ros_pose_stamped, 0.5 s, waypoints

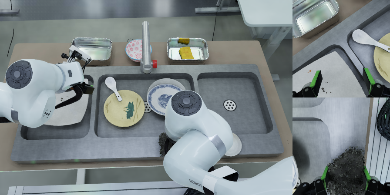R 244 -122 71, 4 -7 -100, -100 -4 -3, 64. L 480 222 115, 47 -20 -86, -51 -86 -8, 80. Camera -4 4 878, 48 -3 -88, -4 -100 2
right_pose: {position: {x: 0.2443, y: -0.1218, z: 0.0710}, orientation: {x: 0.721, y: -0.692, z: 0.036, w: 0.011}}
right_gripper: {position: 0.0638}
left_pose: {position: {x: 0.4797, y: 0.2224, z: 0.1150}, orientation: {x: 0.928, y: -0.263, z: 0.263, w: 0.033}}
left_gripper: {position: 0.0805}

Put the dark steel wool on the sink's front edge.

right_pose: {position: {x: 0.2447, y: -0.1211, z: 0.0612}, orientation: {x: 0.721, y: -0.692, z: 0.036, w: 0.012}}
right_gripper: {position: 0.0807}
left_gripper: {position: 0.0812}
